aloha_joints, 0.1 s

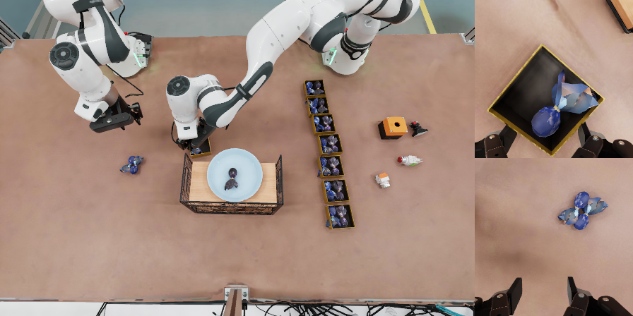R joints 21 -10 -2 -151 1 141 0, 396 -386 152, 0 0 -100, 32 -95 0, 57. L joints -58 68 -6 -51 9 123 -116, 407 -174 14, 6 -6 -100, 79 -61 9, 75. Camera 825 29 934, -35 -2 -94, 0 100 -2
[-1.007, 1.185, -0.111, -0.896, 0.152, 2.151, -2.031, 0.85, 0.360, -0.175, -0.029, -2.631, 0.011, 2.460, 0.004, 0.64]

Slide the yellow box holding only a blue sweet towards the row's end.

[-0.932, 0.977, -0.151, -1.242, 0.159, 2.207, -1.879, 0.84, 0.360, -0.175, -0.029, -2.631, 0.011, 2.460, 0.004, 0.64]
